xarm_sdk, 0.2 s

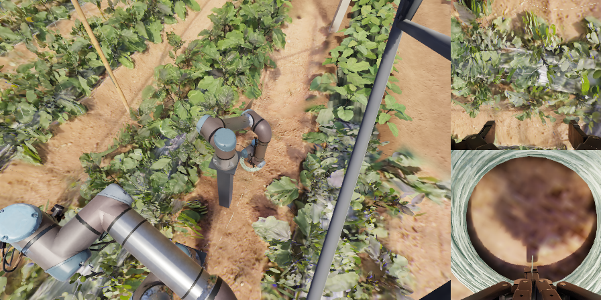R -145 -722 102, -9 18 -98, -90 -44 0, 2. L 366 362 1214, 46 -1 -89, -1 100 -1, 88. Camera -215 348 1941, 17 -52 -83, -95 -32 0
right.set_servo_cartesian([-144.6, -722.3, 102.3, 180.0, 11.3, -63.8])
right.set_gripper_position(20)
left.set_servo_cartesian([365.9, 361.6, 1214.3, -179.2, 27.2, -178.9])
left.set_gripper_position(850)

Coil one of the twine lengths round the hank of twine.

right.set_servo_cartesian([-144.7, -727.2, 126.2, 179.8, 11.2, -63.8])
right.set_gripper_position(0)
